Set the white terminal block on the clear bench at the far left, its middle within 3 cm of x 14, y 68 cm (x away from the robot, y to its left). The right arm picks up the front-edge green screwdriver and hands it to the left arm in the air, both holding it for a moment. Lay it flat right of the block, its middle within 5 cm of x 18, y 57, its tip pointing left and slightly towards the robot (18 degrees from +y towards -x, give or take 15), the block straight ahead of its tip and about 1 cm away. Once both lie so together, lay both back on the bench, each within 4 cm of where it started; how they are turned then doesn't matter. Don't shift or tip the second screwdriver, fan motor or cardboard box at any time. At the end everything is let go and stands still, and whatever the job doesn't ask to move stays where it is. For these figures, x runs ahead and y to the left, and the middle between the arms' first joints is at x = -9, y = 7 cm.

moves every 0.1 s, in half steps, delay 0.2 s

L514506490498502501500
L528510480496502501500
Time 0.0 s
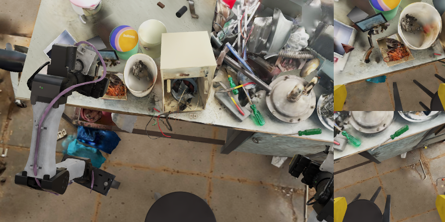C575 R610745276519587545591502458094 L441746344516587546593501464094

L551520461491504505495
L564522447491504507495
L580526430493506510493
L586532420493504512495
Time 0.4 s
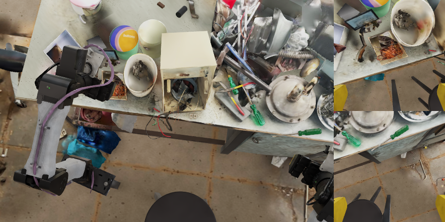C575 R610745276519587545591502458094 L450749340518590541591501458090

L593536416496504514492
L591538418500502516495
L591538425508498514493
L593542431513496515495
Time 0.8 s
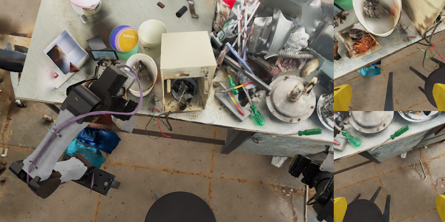C575 R610745276519587545591502458094 L469755324517592535584505446081

L596546436520490511492
L604544442524486506494
L609546451531478500492
L613548460535472492494
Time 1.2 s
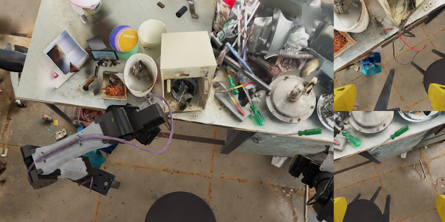C575 R610745276519587545591502458094 L486763309512592537578514439071

L616558478543460484491
L618562492547450476493
L614572520553440467490
L613576539555434460493
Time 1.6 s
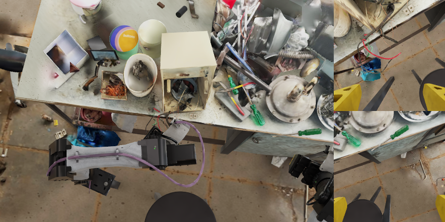C575 R610745276519587545591502458094 L504775299507585552583524450060

L598574562558432455491
L590570577557434451495
L568556581554442454494
L550544582549450459500
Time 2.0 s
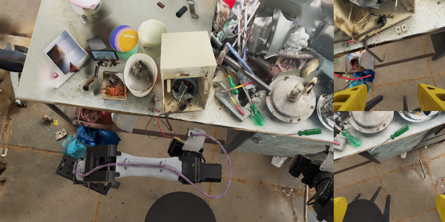C575 R610745276519587545591502458094 L520794303499571571596520481049

L534524571541462468500
L524512558533472476500
L515496537525484485500
L507488525519492493500
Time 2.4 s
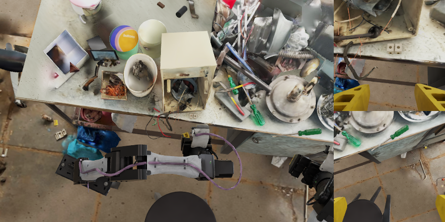C575 R610745276519587545591502458094 L527804312492559580600506505046

L500486516514496498500
L500486515513498501500
L497488513511498503500
L497488513511498503500
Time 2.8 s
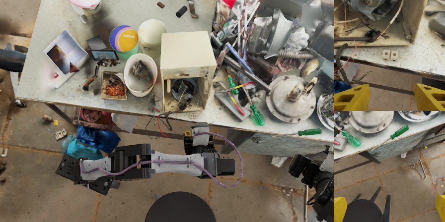C575 R610745276519587545591502458094 L528804314493556582600501508046

L497490511509498504500
L496496507505498505500
L493500504502500506500
L494502502
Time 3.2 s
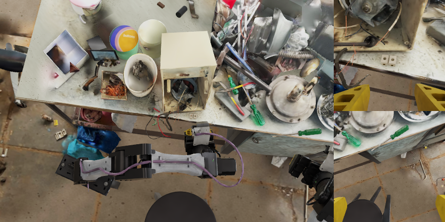C575 R610745276519587545591502458094 L529802315492553585600500509046

hold
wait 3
L497512511
L496522524
L496532537
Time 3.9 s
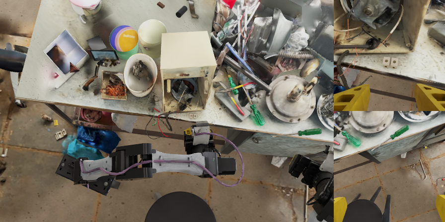C575 R610745276519587545591502458094 L528803316491552585600501509046

L499534540
L504532536
L509528531500504494500
L512526528500504494500
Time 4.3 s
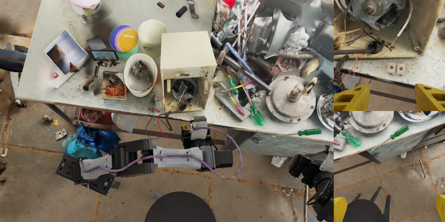C575 R610745276519587545591502458094 L525808322489552584599504510046

L512526528500504494500
L512526528500504494500
L509528526501504496500
L508530523
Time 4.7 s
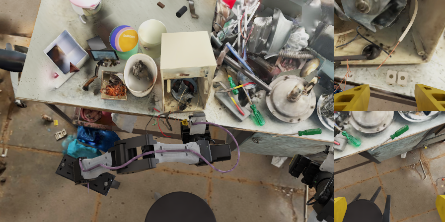C575 R610745276519587545591502458094 L525811327490552585599504510046

L510530520
L509530518
L507528519
L508522512
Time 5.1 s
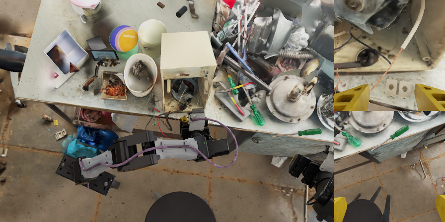C575 R610745276519587545591502458094 L525814330490552585600504509046

L508516506
L508512500
L506512498
L505512496
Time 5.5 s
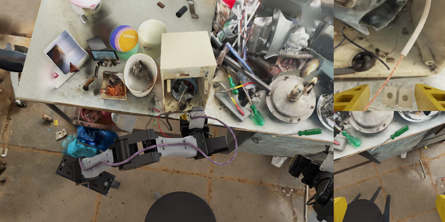C575 R610745276519587545591502458094 L525816332491552585600504509046

L503510497
L503508497
L503504497
L503502497
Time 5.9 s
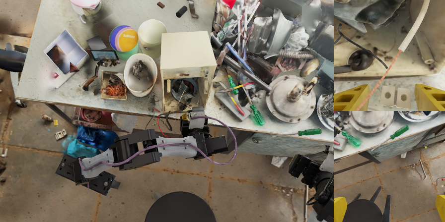C575 R610745276519587545591502458094 L525817332491552585600503508046

L501502498
hold
L501502498498500499472
L501500498498500499472
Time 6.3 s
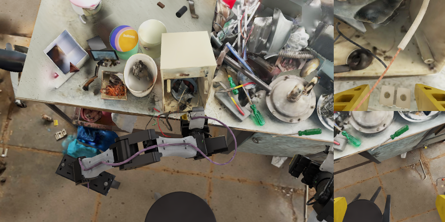C575 R610745276519587545591502458094 L526817332492552585600502508046

L499500498498500499484
L500500500500500500490
L501488487500500500490
L502478477500500500490
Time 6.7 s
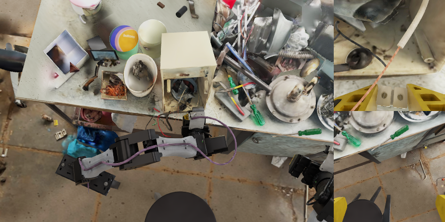C575 R610745276519587545591502458094 L526817332492552585600502508028

L502466470
L504456463
L506444463
L507436467500498494490
L506422461502496493490
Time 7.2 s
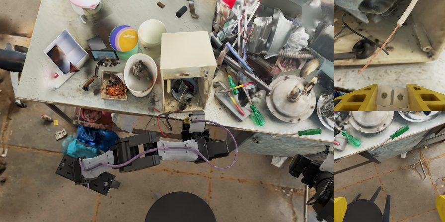C575 R610745276519587545591502458094 L526816327491553585600505507028

L506408453502496491490
R501514510499506502495 L500384434504500491490
R502530522495514505495 L491366417502504491490
R503554541492526508489 L471350404502516491490
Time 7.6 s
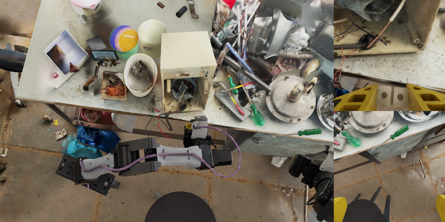C575 R610745276519587545591502458093 L527810319491553584600506507028

R507572554489536511491 L457342400500524492490
R513582563491546511486 L431346407501532496490
R518584565491552507490 L414358416499534498490
R520580565494556502486 L381394452501528502490
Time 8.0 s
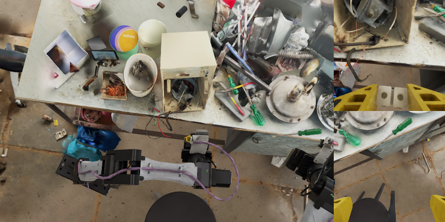C575 R608755282517591537586504449079 L524789302505554584600501494028

R521578567498558499490 L360422483501522504490
R523578566499562496485 L342460523501512504490
R522578564500562494490 L343480548501502502490
R520580565501562489486 L350494558500494500490
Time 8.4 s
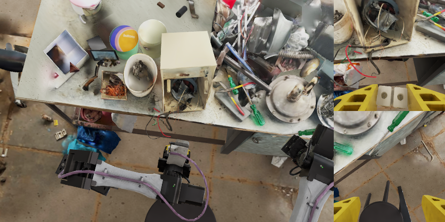C575 R609768292523594527571503430060 L504777296516554583598502480028

R520580563503562487491 L357498561501488498490
R520582563504564484486 L359502560501482496490
R521582561505564482490 L357504561501478498490
R522578558507562479486 L351504560501468498490
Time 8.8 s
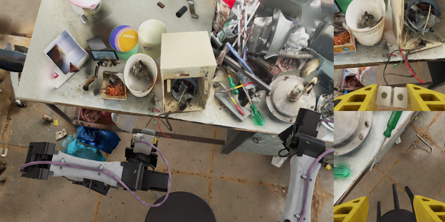C575 R609781301531593517550499414044 L479778306511555583599502485028

R523570560510560476491 L348506559502460501490
R521548554514552477491 L348508557501448504490
R521530546514542477495 L347510555501438504490
R518510526512530482500 L358510550501432504490
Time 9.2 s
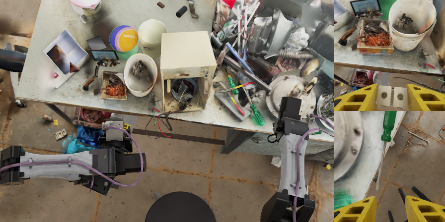C575 R610796309541591507526496404028 L455780316493555583600499509028

R517496516508520485500 L369510545501428504490
R514492506503512489500 L382512545502428501490
R512494505502506491500 L389516548504428499490
R509496504500504492500 L392524553504428499490
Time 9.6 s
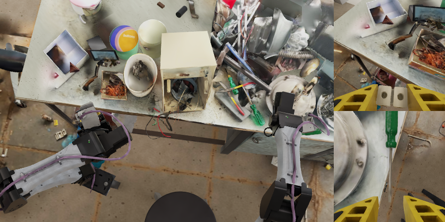C575 R611798312545589507516500401026 L431782324456555571586502551028

R509498502498504492500 L396528558508428498490
R506500500498502492500 L393536569510430497490
L389540577514432498490
L387542587518442497490
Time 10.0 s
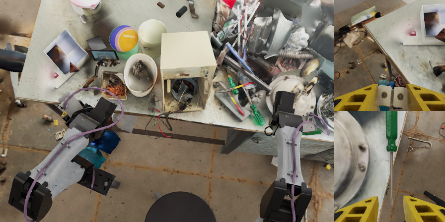C575 R612797313548587507514500401026 L411790330428555541554509583028

L391540601523450500490
R499504498 L399534605527462501490
R499504498 L406530603526470503490
R498504499 L421518589524478504490
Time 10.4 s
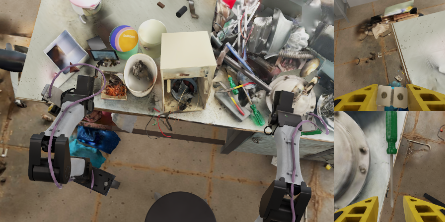C575 R612797313549587507514500401026 L392802339418555513524512596028

L433510579522484504490
L449508562520488505490
L458512549516490504490
L471520537514492504490
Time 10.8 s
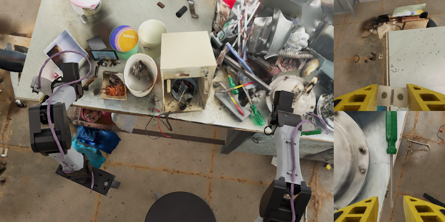C575 R612797313549587506514499401026 L382809348416554507513507599028

L479526531512496505490
L486524525512498505490
L489520520512498505490
L490506515511498503490
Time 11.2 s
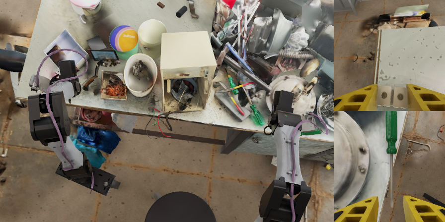C575 R612797313549587506514499401026 L379816351416554505510506599028

L492498508509498504490
L493498504
L494498502
L494498500
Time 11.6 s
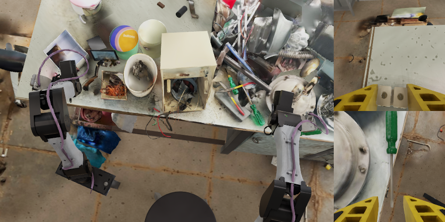C575 R612797313549587506514499401026 L378817353416553507510503599028

L494498500
L496498499
L496498499
hold
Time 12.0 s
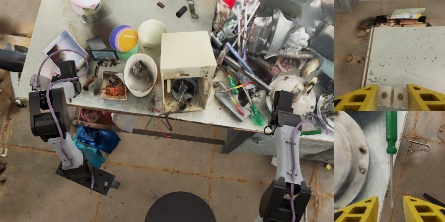C575 R612797313549587506514499401026 L378817353415553507510502600028

hold
hold
hold
R499520498499502502500 L500498500500500500528
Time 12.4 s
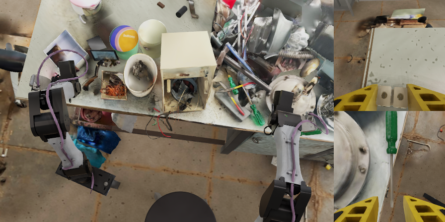C575 R612797313549587506514499401026 L378817353415553507510502600028

R499540498499504502500 L500498500500500500528
R500566500501508502500 L500498500500500500519
R501580504502510501500
R503570510506508500500 L504490499
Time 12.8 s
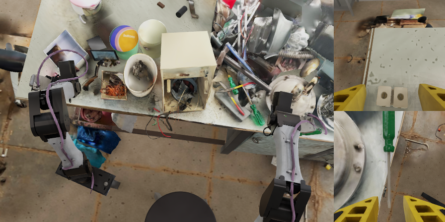C575 R612802311549587503513496401026 L378817353415553507510502600054

R504552515510506499500 L510484499
R504534522513506496500 L514478498
R504528522513504496500 L516470500
R505528519510504497500 L519458503
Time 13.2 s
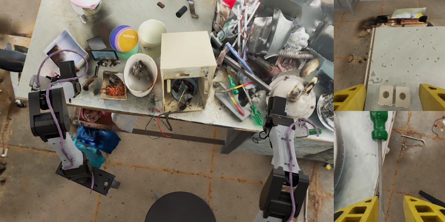C575 R611813310548588500510495401026 L378818352416553506509503600054

R504528513508502498500 L522450504
R506518513508502498500 L521440509507498502500
R505508511508502498500 L520438511509498504500
R506498513508502498500 L521434509507498504500
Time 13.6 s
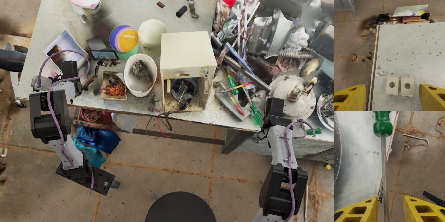C575 R611818310548588501510496401026 L381815351416554505510506599054

R505498511506502498500 L524434504507498504500
R505498509 L523432502507498504500
R505498509 L521432502507496504500
R504498507 L515446502507496504500
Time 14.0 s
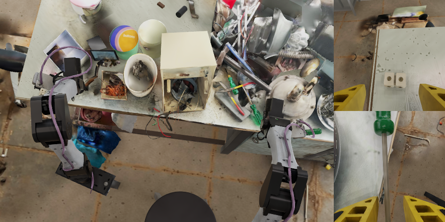C575 R611818311549587502510497401026 L384809352416554506511505599054

R504498507 L507458502505496505500
R504498505 L504468499505498505500
R503498503 L501468504507498504500
R503496503 L502468506507498504500
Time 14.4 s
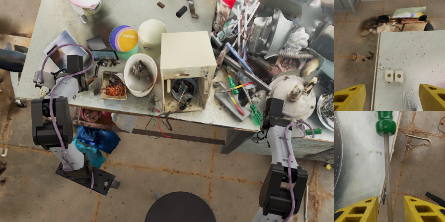C575 R612818312549587503509498400026 L386806351416554505510506599054

R502496501 L502468508509498504500
R502498501 L500472508507500504500
R502496501 L500480506507500502500
R502496501 L501492502
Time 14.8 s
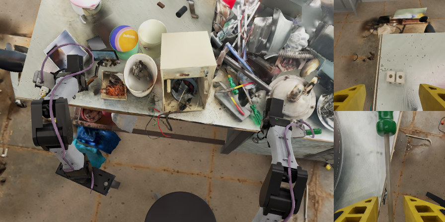C575 R612818312549587503509499400026 L386803352416553506509503600054

R501498502
R501498502
hold
R502498501500500500475
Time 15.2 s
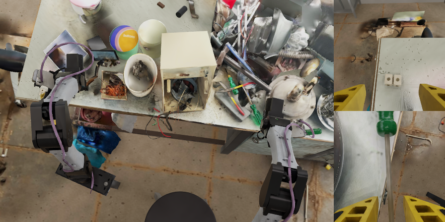C575 R612818312549587503509499400026 L386802352415553506509502600054

R500498500500500500475
R500498500500500500490
hold
R500480494
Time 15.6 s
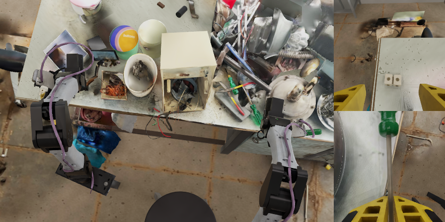C575 R612818312549587504509499400005 L386802352415553506509502600054

R501462489
R500436485
R500410485
R489384482508498500496
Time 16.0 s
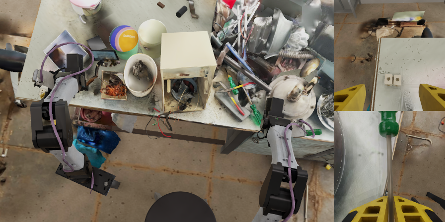C575 R612817311549587502509497400005 L386802352415553506509502600054

R479368477513496501496
R452380462522488504496 L514494492502506493500
R428400451529482508496 L528486482503510489500
R403426442531474514496 L556474462508522475500
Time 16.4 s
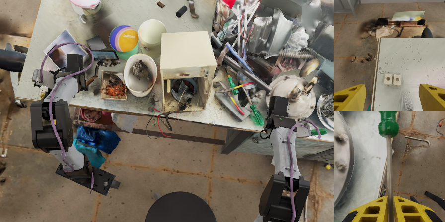C575 R611802309549587506509502400005 L386802352415553507509502600054

R393440451534472518496 L575472442507530465500
R396446461538470518496 L601470422504542453500
R397448464541468520496 L617470413501550446500
R396448463541466522496 L629474406497560443500
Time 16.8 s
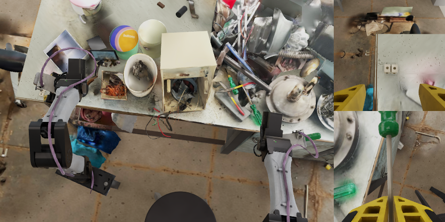C575 R596792299542587524521516404005 L396792347424560524521488597054

R395446465541464522496 L634480398492564440500
R393446466540462524496 L634490398486570444500
R393448466538460525496 L636498400482574445500
R394450463536458525496 L636498406480578450495
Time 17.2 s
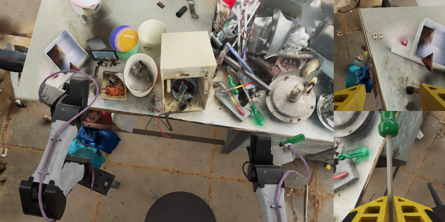C575 R581784291528584546535535413005 L415780335454572551544469584054

R394450461534456526496 L638492414482580451495
R391450460535454528496 L640482421485580452500
R391450458533452530496 L639478426487580452500
R387452459531450531496 L640478428487582454500
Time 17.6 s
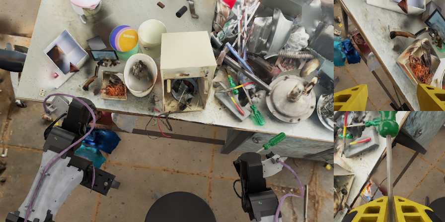C575 R565777285508578563547552429005 L434776322494579561565457563050

R384452464532448533496 L640476430489582453500
R378458472532446535496 L645470432491584453500
R374460479535446536496 L648466436493584452500
R369464493535446538496 L654460442494582450500
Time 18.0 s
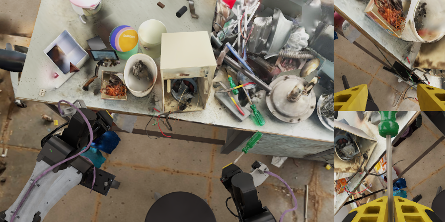C575 R549771278482569570555566449005 L453773312533580550575445537050

R364462505537448542496 L662456447496582447500
R364464519539452543496 L664458448494582448495
R362464528540454545496 L666458447494582448495
R365466538541458544496 L650464450495574452500
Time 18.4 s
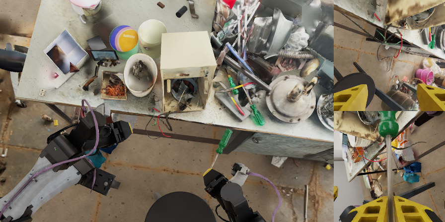C575 R531772276456557569555578470005 L474768304564571528572431511048

R371464542541462544496 L634464452497568453500
R394452536540468541496 L603466461499554459500
R412436529540474541496 L581468469500544465500
R442426516536480533496 L552472477503530472500
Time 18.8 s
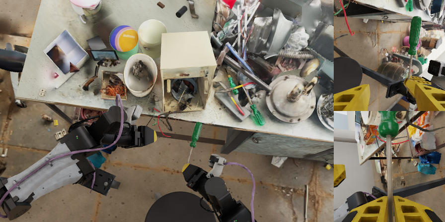C575 R514780282440548563550585482005 L493767298579561502561421495046

R462434506530486527496 L533480483503522481500
R476444496522488521496 L519486486502516485500
R481456493519490516496 L514492490501512487500
R485466490514490513496 L512494490499512490500
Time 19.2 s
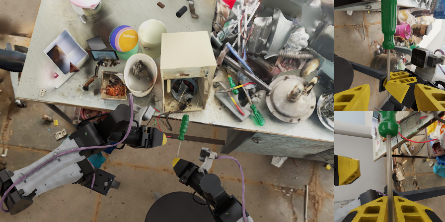C575 R509775286434536565542590492005 L498764296584555496554416490046

R485468490514490513496 L512496490500510492500
R490470493513492511496 L508500492500510494500
R492472494511494509496 L505502495499506496500
R495474497510496506496 L503502497
